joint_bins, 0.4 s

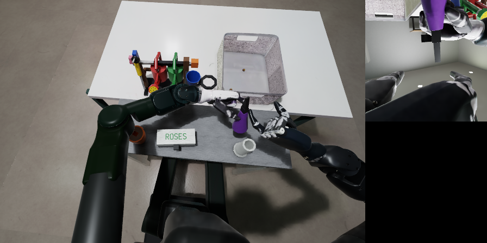R joints -47 -69 38 -33 -99 -6 -18, 400 -142 306, 90 42 -7, -42 91 5, 74, tips -15 65 176, -16 153 183, -23 96 122, -42 99 120, -60 102 115. L joints -73 24 -71 20 -56 -5 -22, 415 -115 208, -67 -72 -20, 74 -68 -2, 33, tips -4 96 169, -6 148 179, 4 105 117, 24 109 118, 42 111 116. Camera 171 60 717, 36 6 -93, 13 -99 -1

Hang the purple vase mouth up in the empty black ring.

118 130 138 113 132 112 129 209 128 128 128 128 128 128 128 128 128 128 128 128 128 128 128 129 141 137 126 110 122 100 0 128 128 128 128 128 128 128 128 128 128 128 128 128 128 128
